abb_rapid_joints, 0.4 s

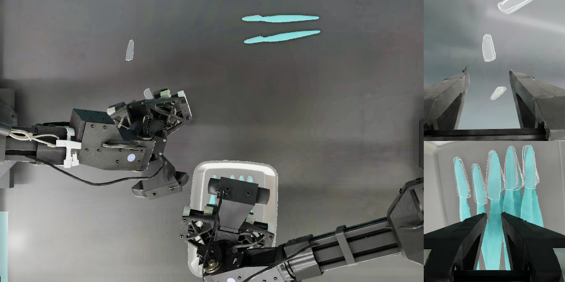R joints 22 36 -12 -17 77 129, -125 -22 43, 34 -5 -94, -18 -98 -1, 9. L joints -3 14 25 26 61 55, 68 128 48, 39 11 -92, -30 95 -1, 36. Camera -12 -9 870, 1 2 -100, 1 -100 -2
T_ROB_R: MoveAbsJ [22.4,35.7,-11.5,-16.9,77.2,128.6], vmax, fine, tool0;
T_ROB_R: g_MoveTo 8.8;
T_ROB_L: MoveAbsJ [-3.1,14.4,25.1,26.1,61.1,54.8], vmax, fine, tool0;
T_ROB_L: g_MoveTo 36.0;

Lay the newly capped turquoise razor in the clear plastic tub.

T_ROB_R: MoveAbsJ [22.6,37.2,-10.5,-17.8,76.5,129.1], vmax, fine, tool0;
T_ROB_R: g_MoveTo 21.6;
T_ROB_L: MoveAbsJ [-1.9,15.3,24.3,25.3,62.0,53.6], vmax, fine, tool0;
T_ROB_L: g_MoveTo 36.8;
